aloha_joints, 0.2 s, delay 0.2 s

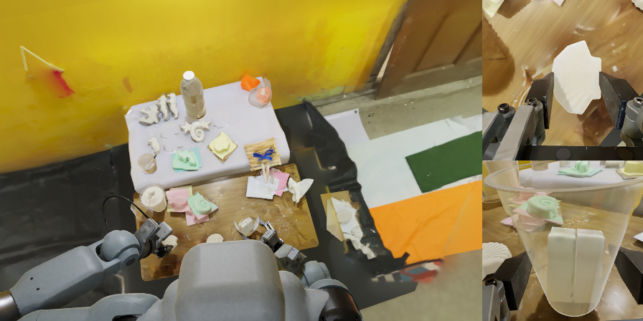R joints -105 67 24 119 7 4 -28, 308 -50 53, 69 68 -26, 70 -71 -1, 69. L joints 64 11 -1 -142 -82 43 -12, 257 222 86, 24 -23 -94, -71 -70 -1, 40. Camera -6 -13 1285, 42 -3 -91, -7 -100 0
[1.109, 0.186, -0.010, -2.487, -1.438, 0.749, -0.202, 0.39, -1.835, 1.174, 0.425, 2.082, 0.115, 0.069, -0.490, 0.68]

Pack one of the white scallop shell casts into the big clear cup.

[1.864, 0.715, -1.050, -2.453, -2.171, 0.495, -0.484, 0.00, -1.835, 1.174, 0.425, 2.082, 0.115, 0.069, -0.490, 0.28]
